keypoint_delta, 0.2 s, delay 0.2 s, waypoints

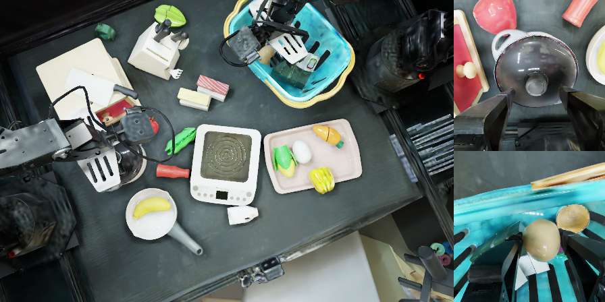R 99 644 304, -13 99 -10, -55 1 83, 38. L -239 613 63, 0 100 1, 41 1 -91, 50. Camera 714, 1 99 12, 100 -1 0

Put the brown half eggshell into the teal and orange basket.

R499515496479500532522499468 L501511499497500506500499497
